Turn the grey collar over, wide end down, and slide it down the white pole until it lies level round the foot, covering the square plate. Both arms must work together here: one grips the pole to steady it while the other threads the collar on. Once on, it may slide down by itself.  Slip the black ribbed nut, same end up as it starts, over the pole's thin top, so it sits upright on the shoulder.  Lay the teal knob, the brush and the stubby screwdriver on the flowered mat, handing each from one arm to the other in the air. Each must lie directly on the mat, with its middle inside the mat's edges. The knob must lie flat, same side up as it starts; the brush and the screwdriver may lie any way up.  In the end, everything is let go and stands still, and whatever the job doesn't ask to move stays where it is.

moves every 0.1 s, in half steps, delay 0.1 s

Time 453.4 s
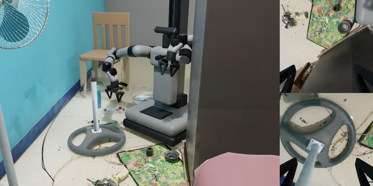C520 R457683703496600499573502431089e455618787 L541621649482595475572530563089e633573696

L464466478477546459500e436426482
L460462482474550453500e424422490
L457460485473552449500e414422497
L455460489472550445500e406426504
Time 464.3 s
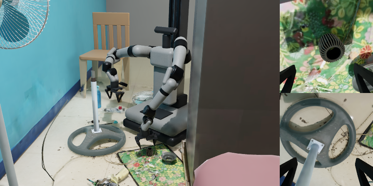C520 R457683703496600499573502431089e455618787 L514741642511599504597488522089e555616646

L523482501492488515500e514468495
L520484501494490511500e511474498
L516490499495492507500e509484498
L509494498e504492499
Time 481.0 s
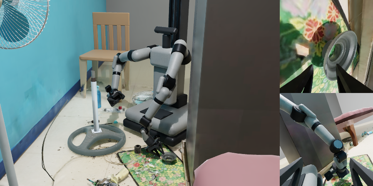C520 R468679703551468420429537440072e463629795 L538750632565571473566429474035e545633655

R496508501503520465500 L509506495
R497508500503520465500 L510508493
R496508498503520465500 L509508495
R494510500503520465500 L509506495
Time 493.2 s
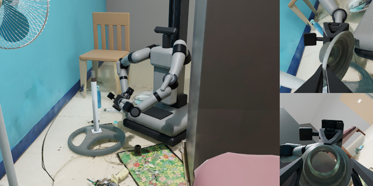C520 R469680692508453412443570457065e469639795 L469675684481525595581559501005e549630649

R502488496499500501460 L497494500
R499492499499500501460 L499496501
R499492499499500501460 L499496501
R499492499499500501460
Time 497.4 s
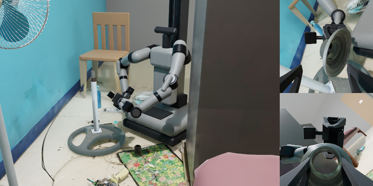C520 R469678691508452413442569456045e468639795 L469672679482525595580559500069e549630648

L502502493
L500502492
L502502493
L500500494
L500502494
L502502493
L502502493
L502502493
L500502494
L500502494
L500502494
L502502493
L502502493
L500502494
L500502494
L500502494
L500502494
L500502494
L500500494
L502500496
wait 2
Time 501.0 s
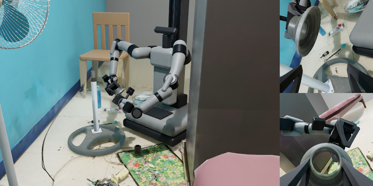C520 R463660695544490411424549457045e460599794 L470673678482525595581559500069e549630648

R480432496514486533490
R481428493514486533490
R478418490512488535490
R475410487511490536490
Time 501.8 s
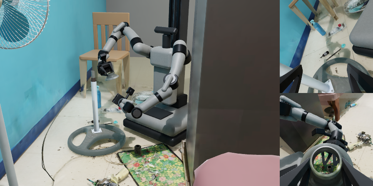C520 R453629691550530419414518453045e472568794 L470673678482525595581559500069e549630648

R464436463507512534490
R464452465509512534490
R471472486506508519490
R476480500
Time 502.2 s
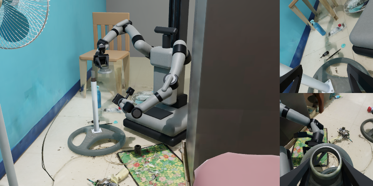C520 R445618685535545418408500462045e476565795 L470673678482525595581559500069e549630648

R477488507
R475488509
R478486506
R478484506e493514504
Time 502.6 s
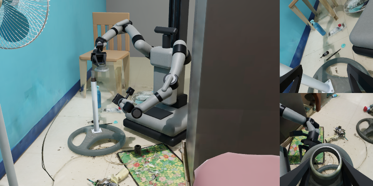C520 R439615687533546417407498462045e476565796 L470673678482525595581559500069e549630648

R478484506e491514505
R484486503
R487490504
R486496505
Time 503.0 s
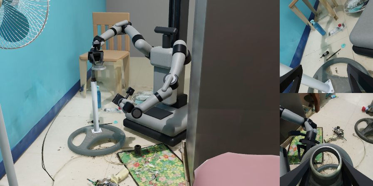C520 R435613688533545417407500463045e475566796 L470673678482525595581559500069e549630648

R483498505
R486500505
R490502504
R490504504
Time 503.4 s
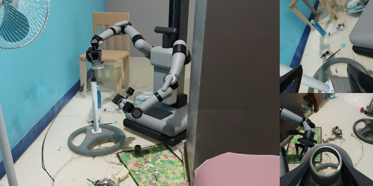C520 R432612689533545417407499463045e474567796 L470673678482525595581559500069e549630648

R490502504
R491502502
R493502501
R493502501
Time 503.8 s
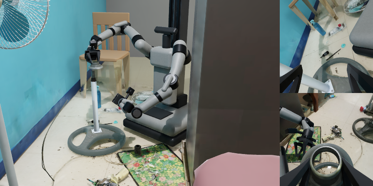C520 R429612690533545417407499463045e473568796 L470673678482525595581559500069e549630648

R491502502
R494502503
R494500503
R494502503
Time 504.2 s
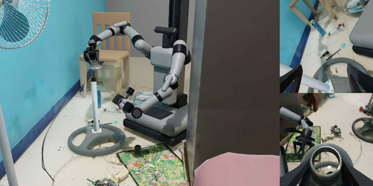C520 R427613691533545417407499463045e472569795 L470673678482525595581559500069e549630648

R493502501
R493502501
R493500501
R493502501
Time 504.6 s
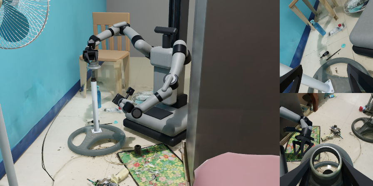C520 R425612691533545417407499463045e472569795 L470673678482525595581559500069e549630648

hold
hold
hold
hold
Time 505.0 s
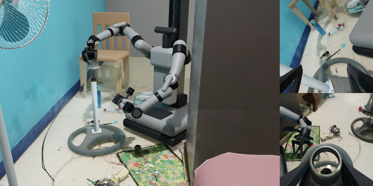C520 R425613691533545417407499463045e471570795 L470673678482525595581559500069e549630648

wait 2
L494498503503498497500e500500500
L480492507509492495500e499502501
L462486515518484490500e497502503
L446482524525476483500e498504504
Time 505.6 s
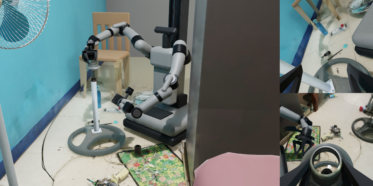C520 R425613691533545417407499462045e471570795 L467672677478522595582557506069e549630648

L434488525528470477500e498504504
L422492524530464473500e497506505
L420508521529460469500e495506507
L422520524524460467500e494508508
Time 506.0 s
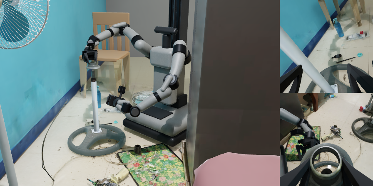C520 R425613691533545417407499462045e471570795 L453671680457510590585539536069e549630648

L427534517520458466500e494508508
L437546514515458465500e494506508
L453554513510462467500e495506507
L465554512504468469500e495506507
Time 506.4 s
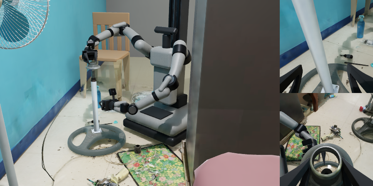C520 R425613691533545417407499462045e471570795 L439679681434513574575513565069e549631650

L477548510501474475500e497506505
L485538511500480482500e496504504
L492524510501488489500e497502503
L497510511e497502503
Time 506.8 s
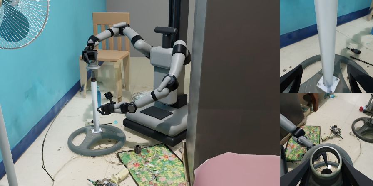C520 R425613691533545417407499462045e471570795 L435688681424524561563501578069e548632650

L498500510
L498500510
L499500511
L500500508
L500500508
L500500508
L500500508
L500500508
L500500508
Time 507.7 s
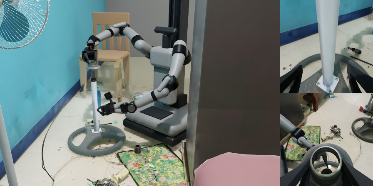C520 R425613691533545417407499462045e471570795 L435689681424525560562501579069e548632650

L500500506
hold
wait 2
R498498504 L491504508
R497498505503500500490 L483506518
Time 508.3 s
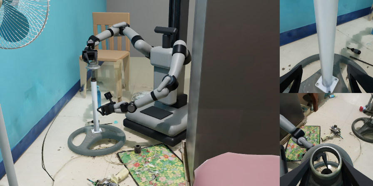C520 R425613691533545417407499462045e471570795 L435688682424525560562500578069e548632651

R495498507 L476506521
R495496507 L478508514
R497498505 L478508509
R497498505 L481506506
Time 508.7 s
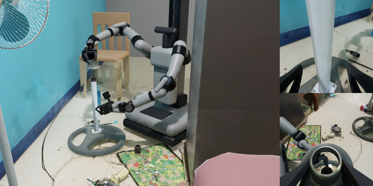C520 R424613692534546418407500462045e471570795 L431690687424524561563499578069e544634653

R497496505 L483506505
R498496504 L484506503
R500496503 L486506502
L487504504
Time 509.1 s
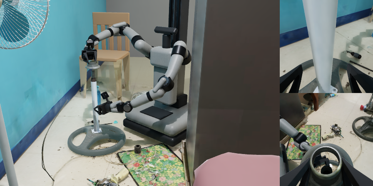C520 R424612693534546418407500462045e471570795 L428690690424524561562499578069e542635655

L487504504
L489504499
L489504499
L490504498
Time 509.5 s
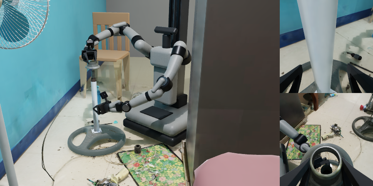C520 R424613693534546418407500462045e471569795 L426691692424524561563499578069e540636657

L492504500
L490504498
L490506498
L490506498
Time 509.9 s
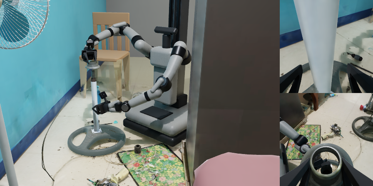C520 R424613693534546418407500462045e471569795 L425691693424524561562499578069e538636658

L492504500
L492504500
L492504500
L492504500
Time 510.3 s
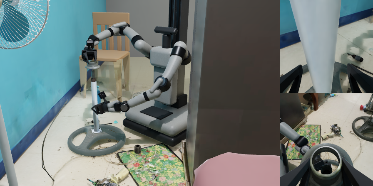C520 R424613693534546418407500462045e471569795 L423692694424524561562499578069e537637660

L493504498
L496504496
L497504494
L498502491
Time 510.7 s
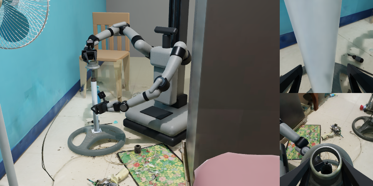C520 R424613693534546418407500462045e471569795 L423692695424524561562499578069e536637661

L499502493
L499502493
L499502493
L499502493
L499502493
L499502493
L499502493
L499502493
L499502496
hold
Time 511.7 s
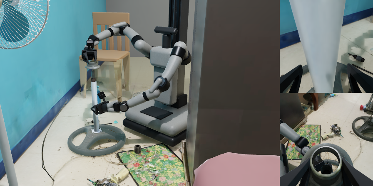C520 R424613693534546418407500462045e471569795 L422692694424524560562500579069e536637661

hold
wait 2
L499500499500500500460
L499500496500500500460
L499500499500500500471
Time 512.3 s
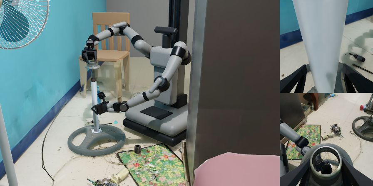C520 R424613693534546418407500462045e471569795 L422692693424525560562500579045e536637661

L500500500500502500492
R497512500 L500500500500502500492
R496524501 L500500500499500501492
R499522501
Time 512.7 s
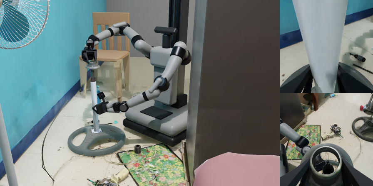C520 R424613693534546418408499462045e471570795 L422692693424525560562500579035e536637661

R499528501
R497530500 L503502503
R497536500 L503502503
R499538499
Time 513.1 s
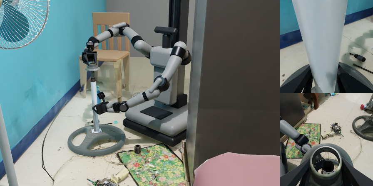C520 R424617694534546418408499462045e471570795 L422692693424525560562500579035e536637661

R497538497
R497536497
R499536499
R499526499
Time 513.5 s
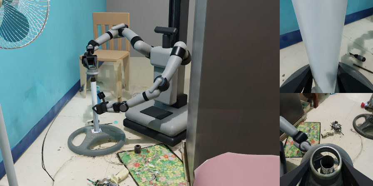C520 R423623694534546418408499462045e469572794 L422692693424525560562500579035e536637661

R499524499
R499522499
R499526499
R499524499
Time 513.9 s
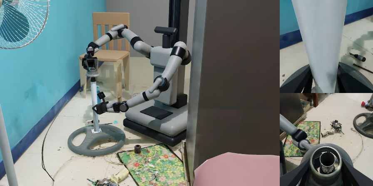C520 R424626694534546418408499462045e468574794 L422692693424525560562500579035e536637661

R499522499
R499520499
R499520499
R499520499
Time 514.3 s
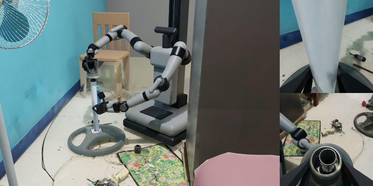C520 R424629693534546418408500461045e467575794 L422692693424525560562501579035e536637661

R499518499
R497516500
R497516500
R496516498
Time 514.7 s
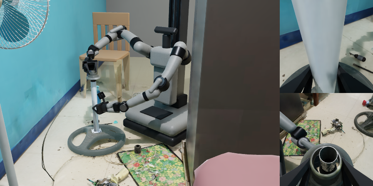C520 R424631693534546418408500461045e466576794 L422692693424525560562501579035e536637661

R496518498
R496518498
R496516501
R496516501
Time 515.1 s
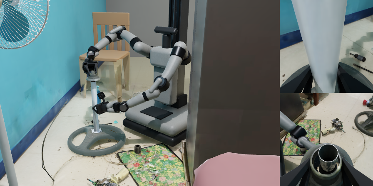C520 R424633693535546418408500461045e466577794 L422692693424525560562501579035e536637661

R494516500
R494514500
R494510500
R494508500
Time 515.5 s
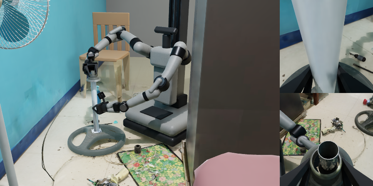C520 R424635693535546418408500461045e465578794 L422692693424525560562501579035e536637661

R496506501
R497506500
R497506500
R497506500
R497506500
R497506500
R497506500
hold
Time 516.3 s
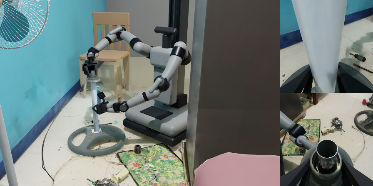C520 R424636693534546418408500462045e465578794 L422692693424525560562501579035e536637661

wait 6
R499502499
R499506499
R499510499
R499508499
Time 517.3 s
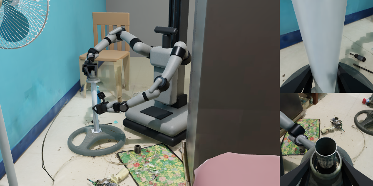C520 R423637693534546418408500462045e465579794 L422692693424525560562501579035e536637661

R499506499
R499506499
R499508499
R499508499
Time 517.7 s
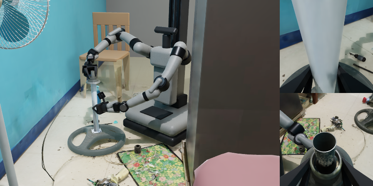C520 R423639693534546418407500462045e464580793 L422692693424525560562501579035e536637661

R500506497
R500504497
R500504497
R499506499
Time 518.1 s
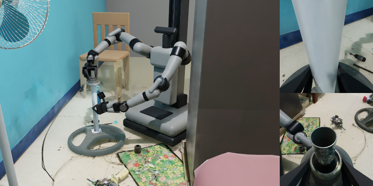C520 R423641693534546418407501462045e463581793 L422692693424525560562501579035e536637661

R499506499
R500506497
R501506499
R500508500
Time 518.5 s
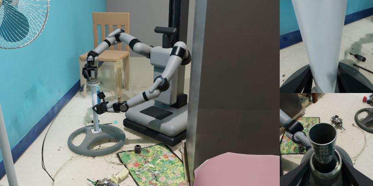C520 R423642693534546418407500462045e463582793 L422692693424525560562501579035e536637661

R500508500
R500508500
R500510500
R499508499
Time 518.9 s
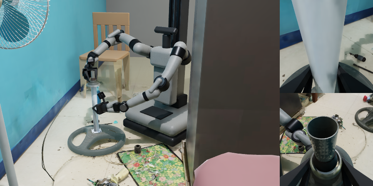C520 R423644693534546418408500462045e462583793 L422692693424525560562501579035e536637661

R499510499
R500508500
R500506500
hold
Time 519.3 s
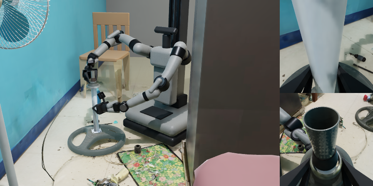C520 R423646693534546418407500462045e462585793 L422692693424525560562501579035e536637661

hold
hold
hold
L500500500500500500527
L500498500500500500527
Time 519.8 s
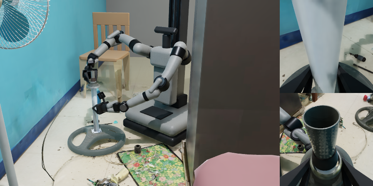C520 R423646693534546418408500462045e462585793 L422692693424525560562501579039e536637661

L499498499500500500519
L497498497
L499500496
L499500493
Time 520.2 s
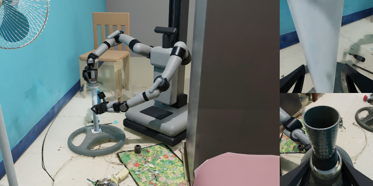C520 R423646693534546418408500462045e462585793 L422692694424524560562500578060e536637660

L499500493
L512492484
L521484476
L524486467
L519490461
L517492474
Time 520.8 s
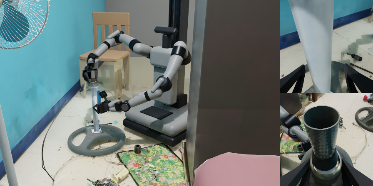C520 R423646693534546418408500462045e462585793 L426690692425524561563500578060e539636657

L511490479
L508490479
L508490479
L508492482
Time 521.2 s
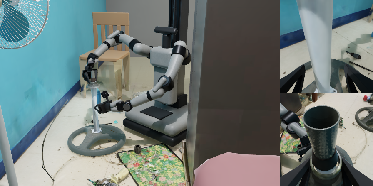C520 R423646693534546418408500462045e462585793 L429689690425524561563500578060e542635655

L508492482
L505492485
L501494486
L498496489
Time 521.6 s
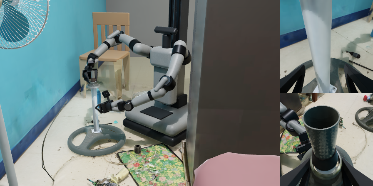C520 R423646693534546418408500462045e462585793 L430688688425524561563500578060e544634653

L498496491
L498496491
L498496491
L498496491
L498496491
L499498493
L499498496
hold
